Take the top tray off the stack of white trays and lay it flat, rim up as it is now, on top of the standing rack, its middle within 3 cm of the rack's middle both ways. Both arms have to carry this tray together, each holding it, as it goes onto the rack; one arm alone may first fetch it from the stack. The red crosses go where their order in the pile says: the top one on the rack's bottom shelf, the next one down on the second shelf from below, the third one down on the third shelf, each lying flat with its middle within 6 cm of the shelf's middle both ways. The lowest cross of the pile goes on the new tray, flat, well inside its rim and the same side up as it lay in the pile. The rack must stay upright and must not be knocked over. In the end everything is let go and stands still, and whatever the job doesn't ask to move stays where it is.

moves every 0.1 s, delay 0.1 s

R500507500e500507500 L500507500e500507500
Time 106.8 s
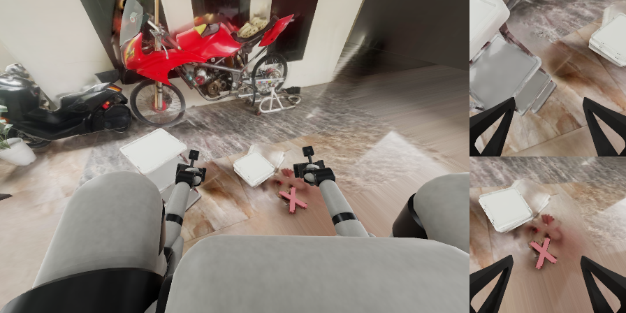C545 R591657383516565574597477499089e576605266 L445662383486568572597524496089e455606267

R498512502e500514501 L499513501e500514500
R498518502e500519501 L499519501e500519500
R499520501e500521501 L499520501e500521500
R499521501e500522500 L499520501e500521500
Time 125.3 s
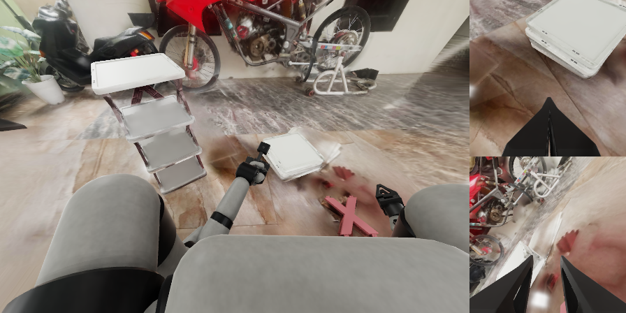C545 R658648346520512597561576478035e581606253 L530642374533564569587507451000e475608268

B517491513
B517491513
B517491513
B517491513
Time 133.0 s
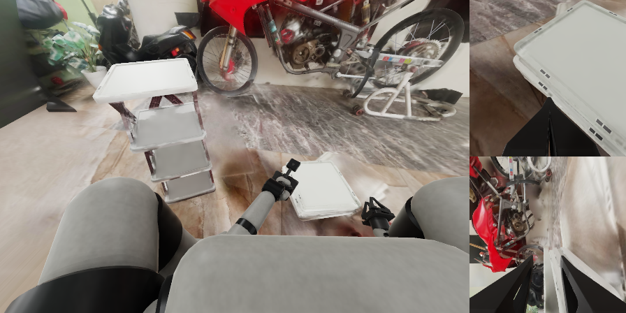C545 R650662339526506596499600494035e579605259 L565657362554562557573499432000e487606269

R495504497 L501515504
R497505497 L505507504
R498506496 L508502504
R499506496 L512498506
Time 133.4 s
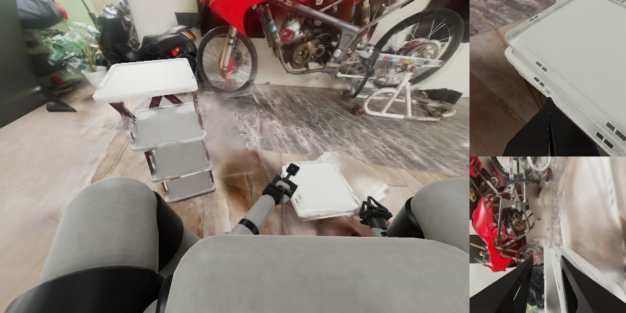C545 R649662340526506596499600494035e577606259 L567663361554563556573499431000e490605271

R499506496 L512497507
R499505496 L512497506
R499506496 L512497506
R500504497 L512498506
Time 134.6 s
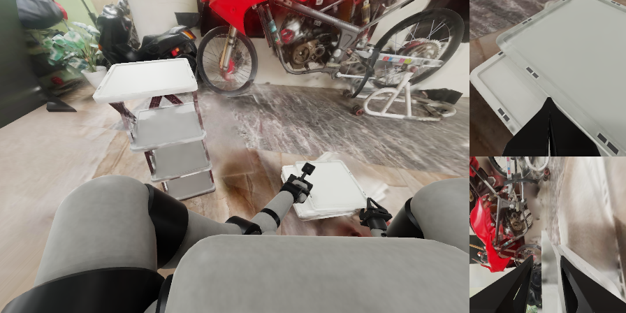C545 R648663339526507596499600493035e577606259 L584663362554562556572499431000e503596279

L508497505
L501493505
L495490504
R500501500501501500464 L490481500
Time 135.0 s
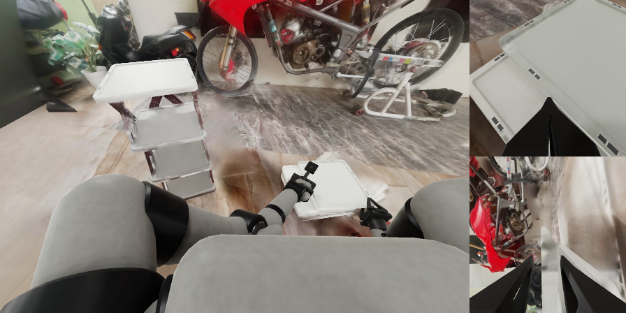C545 R648663339526507596499600493035e577606259 L586661364554562557573499431000e505594281

R500501500501501500464 L485481493
R500500500502500500479 L481475488
R500500500503500499484 L479469486
R501501500503501499484 L481467486
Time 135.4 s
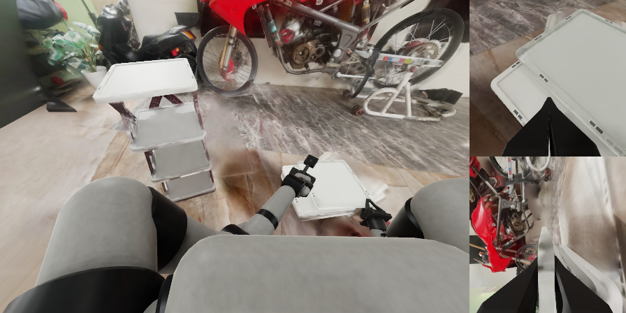C545 R648663338527506596498600494016e577606259 L581649362554561558573499432000e499600275

R501500501503500499485 L483471487
L486479489
L490482491
L493489493
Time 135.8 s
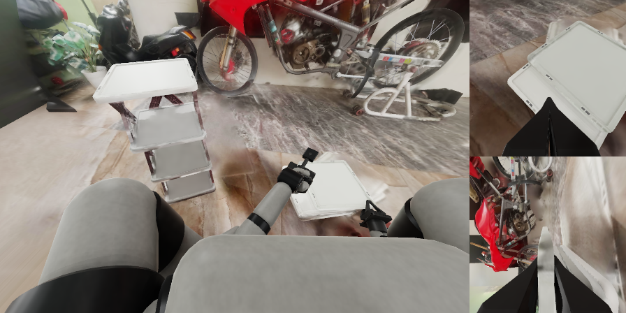C545 R648664338527504596499600496016e578606259 L575637359554561558573500432000e493604270

R501499501502500499490 L496493495
L498498496
L499500497
hold
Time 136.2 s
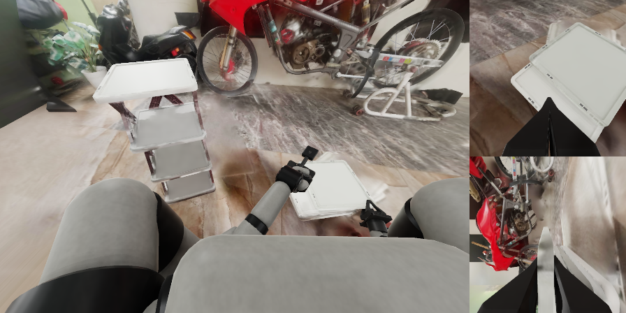C545 R649663338527503596500600497016e578606259 L573635357554562558573500432000e491605269

hold
hold
hold
hold
hold
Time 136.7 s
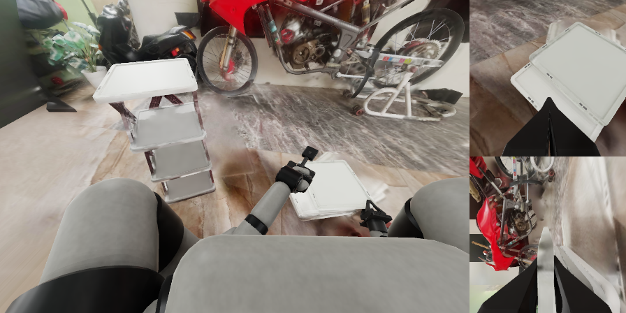C545 R649663338527502596500600498016e578606259 L573635357554562558573499432000e491605269

hold
hold
R500496500 L500496500
R500492500 L500492500
R498482502 L501481501
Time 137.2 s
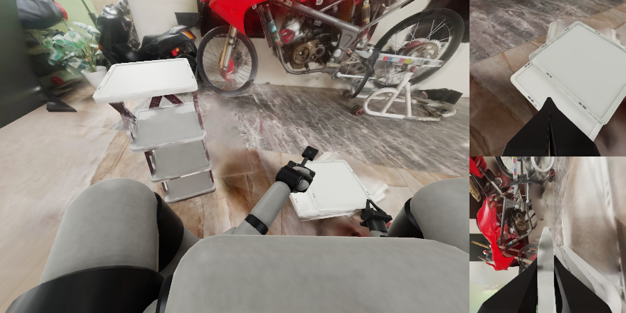C545 R649662338526502596500600498016e578606259 L573634357554562557574499432000e491605269

R499473501 L501473502502501500500
R501468507502499500490 L503470506507505500540
R501467513502497499490 L504472508510508501540
R503459521503495498490 L505474508513512502540
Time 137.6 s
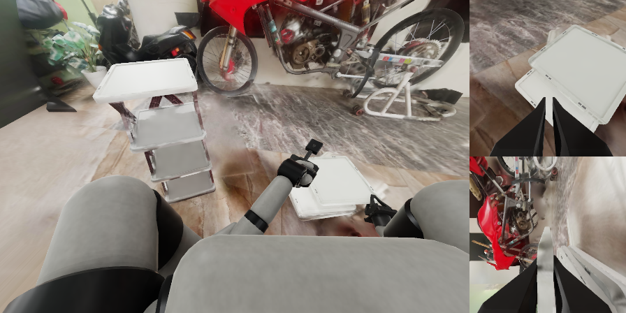C545 R648653340525503597501600496016e573607259 L573624357555559558571503430019e489604271

R506449526505495497490 L506471509516515503531
R506442531505494497490 L505464512519517504518
R507437532505493496490 L504460512521517504508
R505434533505493496490 L503457511523517504500
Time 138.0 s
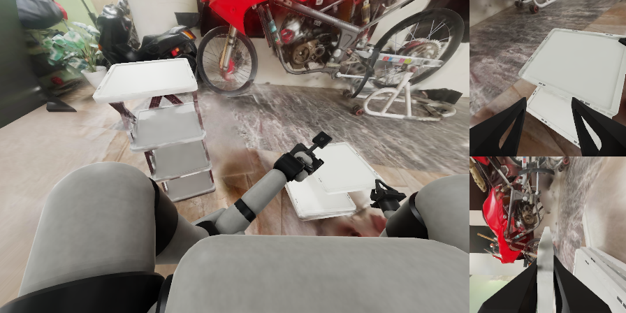C545 R650636350517500599503600500016e575605264 L576612360566548557555521419059e480600279

R504433533506493496490 L502457510523517505500
R501432534506493496490 L500455508522516505500
R500432534505493497490 L499453507522515505500
R497432533505494498490 L496451505522514506500
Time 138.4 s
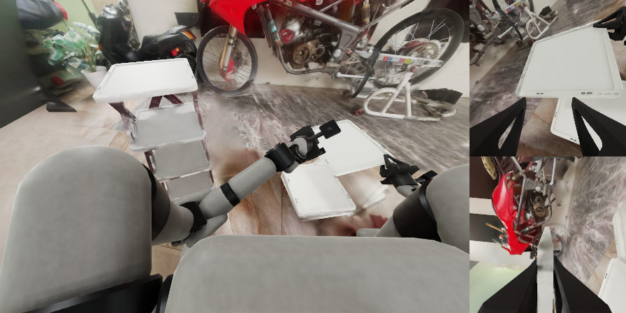C545 R651612363507494600508600505016e581598273 L577594363577534554535548420060e470593289

R496431532505494498490 L493451505522513506500
R491434531505494498490 L492449504521512506500
R488434530505494499490 L490449505520511506500
R483433528504495500490 L490448506521511505500
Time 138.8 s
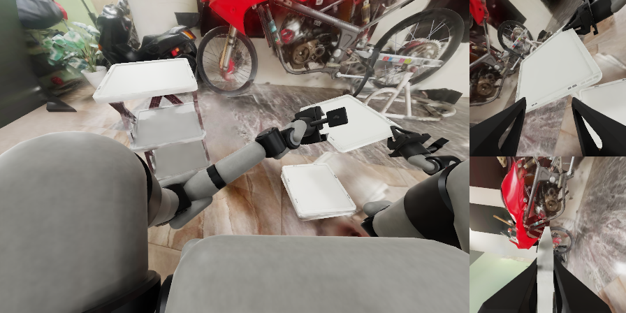C545 R649587376499490600510599510016e584588284 L576575363585524546517571432060e462584295

R480433526503496500490 L492449505521511504500
R478433525502496501490 L492452505521510504500
R478430524501496502490 L493451505521510504500
R479429522500497503490 L494452506521510504500
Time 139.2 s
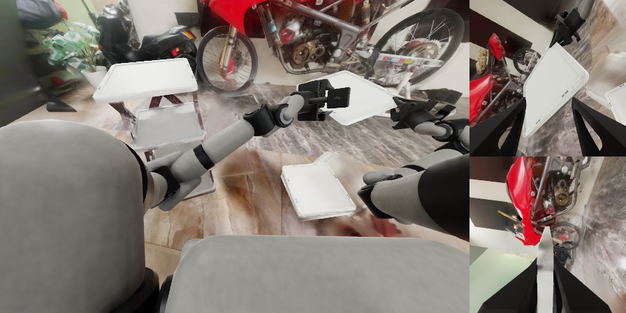C545 R642564387494491599509599510016e581574295 L573554363592514538506588453060e456574301

R478431521499497503490 L493454508521509503500
R478438519497498503490e479425525 L494458508519507503500
R478439518498498503490 L495461507517506502500
R478441515500497502490 L496466505515506502500
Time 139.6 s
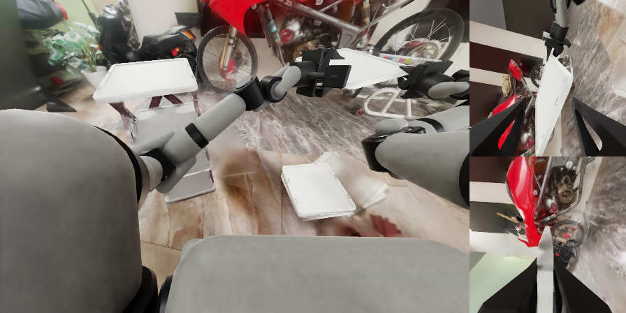C545 R636542394493497600504600504016e576551305 L571536366596506529501597478060e456566305

R484453511498498502490 L497469505514505501500
R489466508497499503490 L498475504511503500500
R491472506 L499479504509502500500
R496479502500500501490 L499485503506502500500
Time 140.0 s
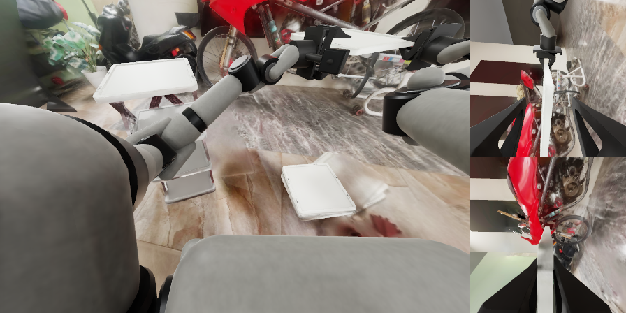C545 R630526400490500600501600500016e573532306 L570526367597502523499600494060e457560308

R499487501 L499488503505501500500
R500495500 L499494502
Re499493498 L499496502
Re499494498 L499497503
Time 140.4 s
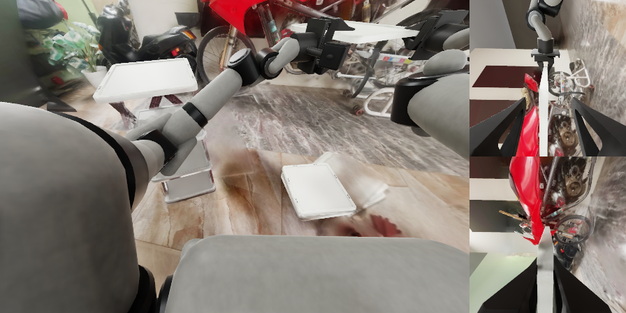C545 R629521400491501600500600499016e573527305 L570523367598501521500600498060e458558308

R498497500 L499497503
R498494500 L499497502
R498496500 L499497502
R499498499 L500498501
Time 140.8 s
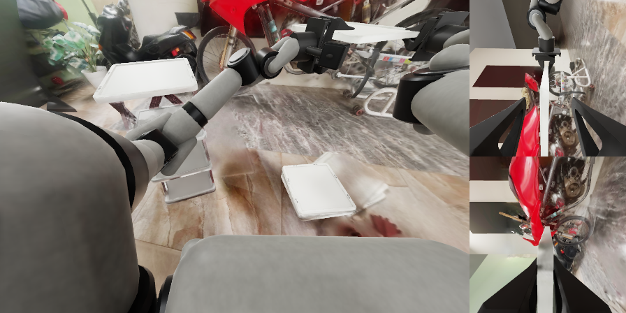C545 R630522400491501600500600499016e573526305 L570523367598501521500600498060e458558309

R499498500
hold
hold
hold
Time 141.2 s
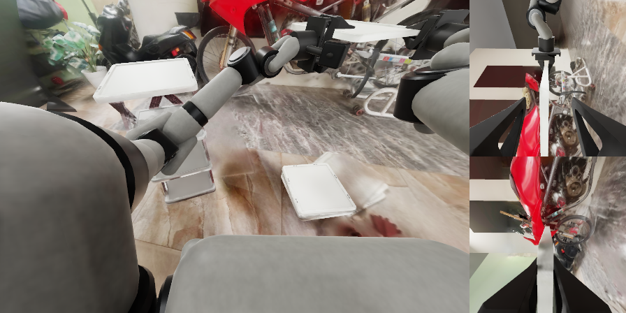C545 R629521400490500600500600500016e572526305 L570522368598501522500600499060e458558308

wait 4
B499505505
B497509510
B496514513
B494517515
B493518516
B493518516
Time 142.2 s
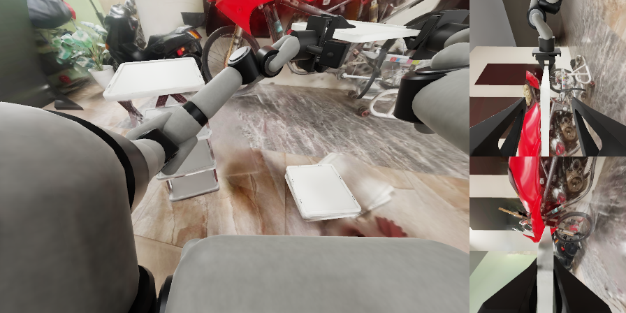C545 R629521400491500600500600500016e573526305 L570522367598500521500600499060e458558309

B493518516
B493518515
B493518515
B493518515
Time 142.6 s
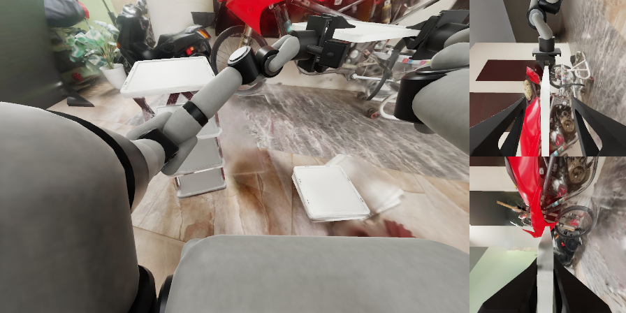C545 R629521400491500600500600500016e573526305 L570522367598500521500600499060e458558309

B493518515
B493518516
B493518516
B493518516
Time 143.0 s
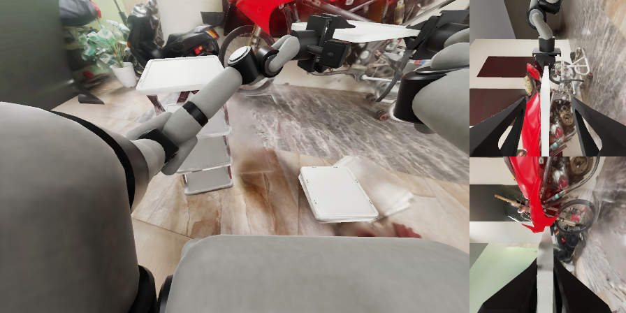C545 R629521400491500600500600500016e573526305 L570522367598500521500600499060e458558309

B493518515
B493518515
B493518515
B493518516
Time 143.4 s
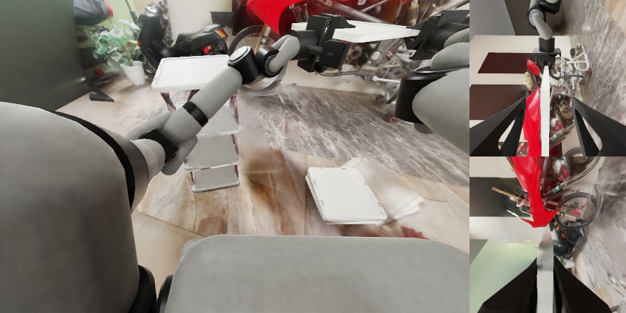C545 R629521400491500600500600500016e573526305 L570522367598500521500600499060e458558309

B493518516
B493518516
B493518515
B493518515
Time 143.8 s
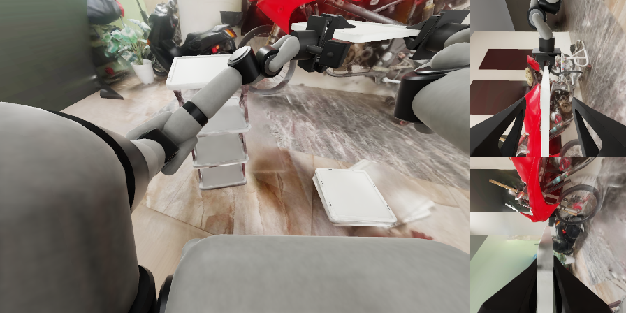C545 R629521400491500600500600500016e573526305 L570522367598500521500600499060e458558309

B493518515
B493518515
B493518516
B493518516
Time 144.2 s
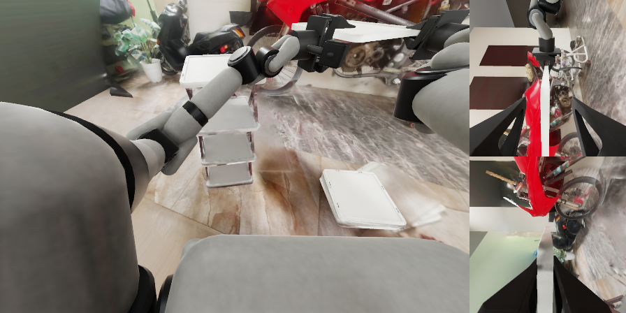C545 R629521400491500600500600500016e573526305 L570522367598500521500600499060e458558309

B493518516
B493518515
B493518515
B493518515
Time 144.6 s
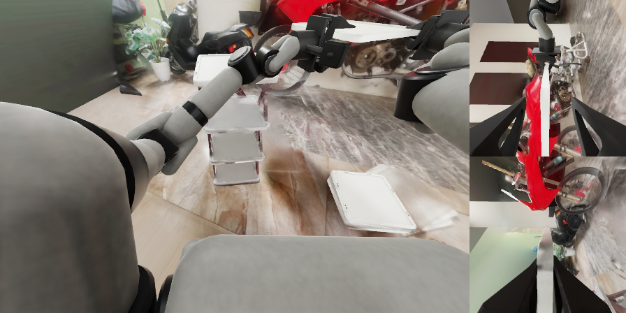C545 R629521400491500600500600500016e573526305 L570522367598500521500600499060e459558309

B495513511
B497509506
hold
hold
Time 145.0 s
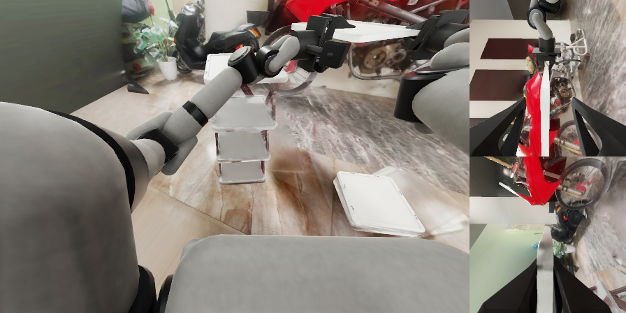C545 R629521400491500600500600500016e573526305 L570522367598500521500600499060e459558309

hold
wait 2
L503500503
L507500506
L514497510
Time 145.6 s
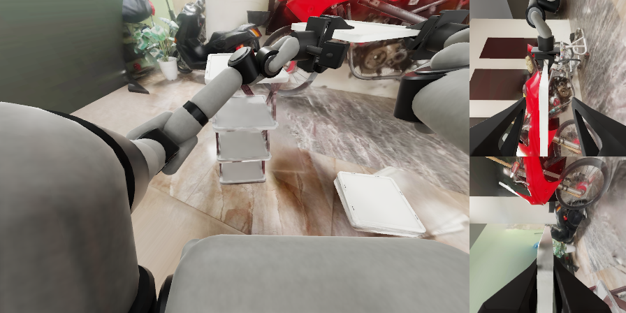C545 R629521400490500600500600500016e573526305 L570523369598501522499600499060e460557309

Re499492497 L519493512
Re499490496 L520492513
L520492512
R500498499 L516494507
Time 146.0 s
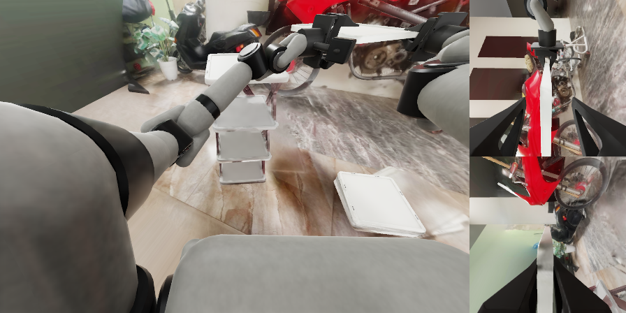C545 R629521400491501600499600499016e573524304 L576522375597501522499600499060e467554311

L511495503
R500503500 L505497501500500500460
Re500493497 L502498500500500500460
Re500493497 L501499499500500500463
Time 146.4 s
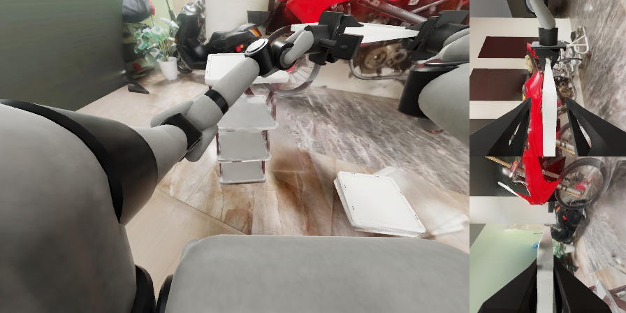C545 R629521400491501600500600499016e573524304 L580521377598501522499600499046e471551312

L501499499500500500484
L501499499500500500494
L501500500500500500494
L500500500500500500494
hold
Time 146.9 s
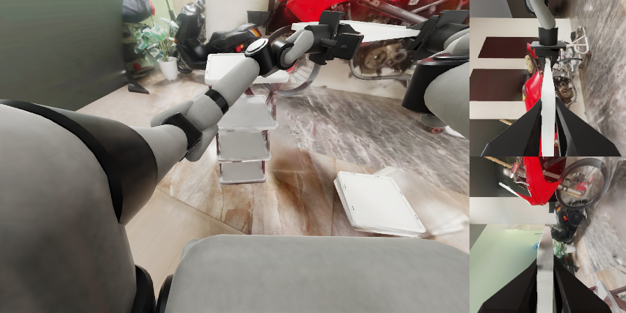C545 R630521400491500600500600500016e573522303 L580521376598501522499600499016e472551312

hold
R495501502 L497500501
R491501503499499500490 L494500501500499500490
R480501508499497500490 L484500503500497500490
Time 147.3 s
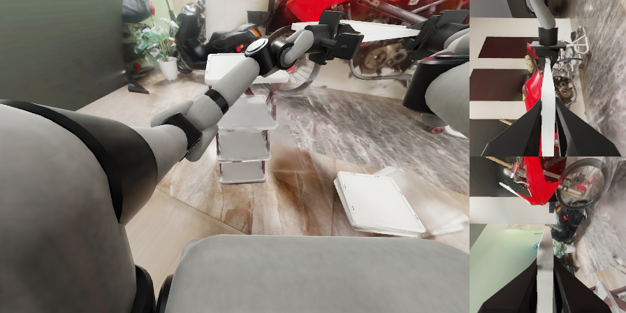C545 R629521400491500600500600500016e573522303 L580521376598501522499600499016e472551312

R471502512499495500490 L478500504500495500490
R460505516499494500490 L469502505499494500490
R454506518499493500490e483494501 L463503506499493500490
R449505518499492500490e482492500 L460502505499493499490
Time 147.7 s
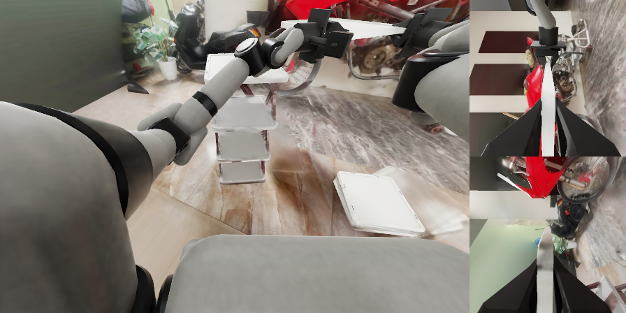C545 R619520405485499599500600501016e569521304 L571520378596501528499600500016e464554311

R449502516499491500490 L460502504500492500490
R450503515499491500490 L459502503500492500490
R449504514499491500490 L459503501499492500490
R448506512499492500490 L459504500499492500490
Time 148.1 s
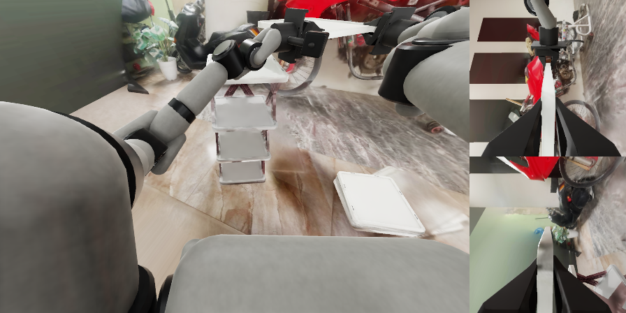C545 R600520411474499597499600501016e562518305 L556519379592501539499600500016e452557307

R448504510499492500490 L460503499499492499490
R448503508499492500490 L460503498499492499490
R449503507499492499490 L460504498499492500490
R448504506499492499490 L460504497499492500490
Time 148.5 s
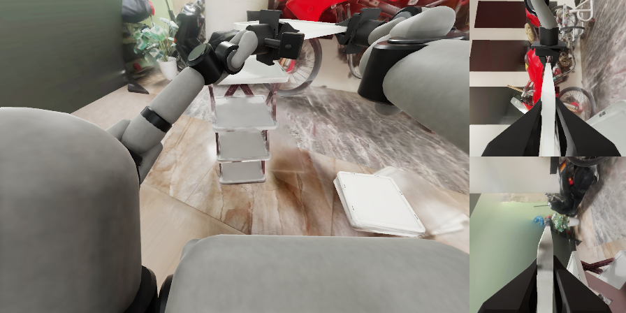C545 R581520415463500593499600500016e555518305 L540520379587501549499600500016e440559300

R448504505499492500490 L460504495499492500490
R451504503499492500490 L463504494499492500490
R456504502499493500490 L466504494499493500490
R462506501499494499490 L471506495499494500490
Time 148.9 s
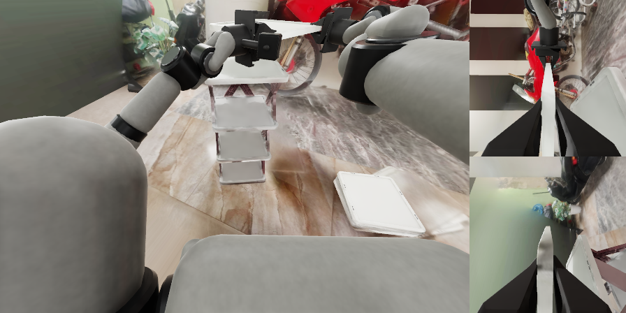C545 R562520417454500589499600500016e548518305 L525519377582501558500600499016e430561293

R467507500500495499490 L474506495500495500490
R475514500500496500490e490502498 L480514497500496499490
R479523500499497500490e491506500 L485522497499497499490
R489530499 L491529499
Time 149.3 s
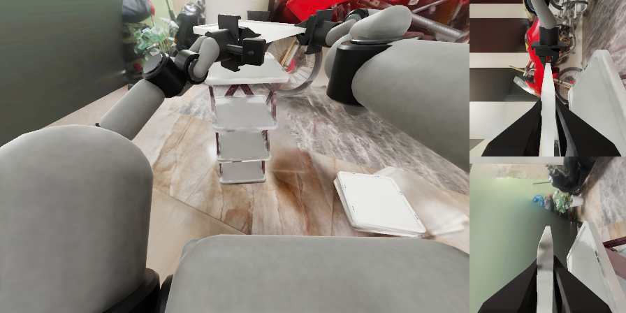C545 R550522418448499586500600501016e543519305 L516522375578500563500600500016e424562286

R494531499 L496530499
R498532500 L499531500e496506491
R499533500 L499528501e496504492
R499528500 L499523501
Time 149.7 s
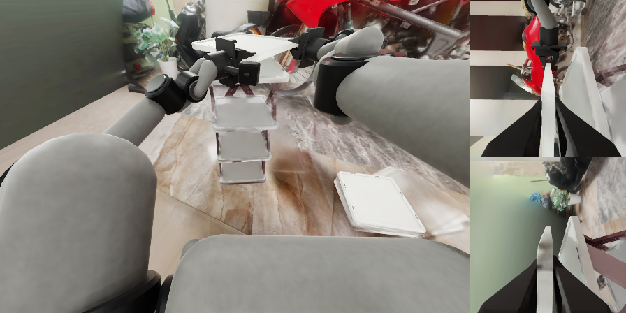C545 R548532418447499585500600500016e540523306 L514532374577500563500600500016e422565282

R499523500 L498519501
R500518500 L498514501
R500515500 L499512501
R500511500 L499508501
